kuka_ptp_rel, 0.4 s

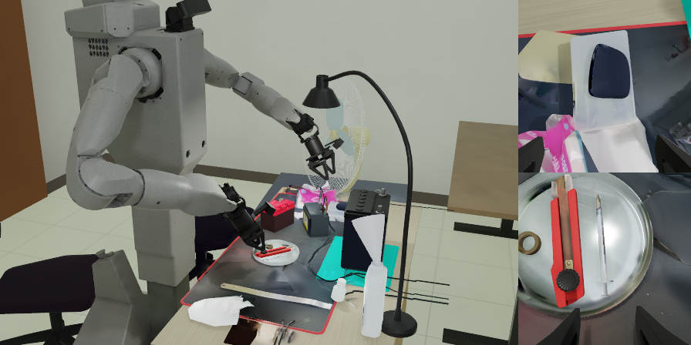R joints -37 -63 80 120 -73 -34 -24, 414 -136 65, 38 37 -85, 65 -76 -4, 38. L joints 19 67 -41 -117 98 38 -44, 528 301 166, 53 -7 -84, -12 -99 1, 75. Camera 969 -1652 896, -32 88 -34, 94 34 0

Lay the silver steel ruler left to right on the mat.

R: PTP_REL {A1 6.07, A2 -8.77, A3 -3.98, A4 2.25, A5 -13.91, A6 15.76, A7 -12.74}
R: GRIP(48.5)
L: GRIP(75.6)
